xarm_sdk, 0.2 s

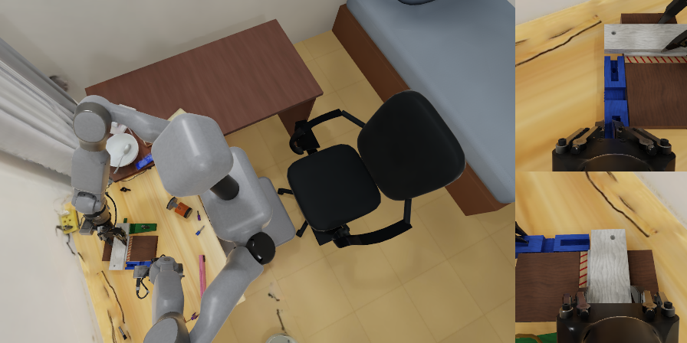R 539 -83 23, 21 46 -87, 91 -42 -1, 59. L 443 72 8, 45 -22 -87, -42 -91 0, 11. Camera -7 210 1188, -13 -28 -95, -90 43 0
right.set_servo_cartesian([538.9, -82.8, 23.0, -179.5, -30.0, 64.6])
right.set_gripper_position(568)
left.set_servo_cartesian([443.4, 72.4, 7.7, 179.8, -30.1, -25.0])
left.set_gripper_position(104)

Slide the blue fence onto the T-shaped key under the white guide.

right.set_servo_cartesian([539.0, -82.7, 23.0, -179.5, -30.0, 64.6])
right.set_gripper_position(167)
left.set_servo_cartesian([452.0, 69.0, 7.7, 179.9, -30.3, -24.9])
left.set_gripper_position(0)
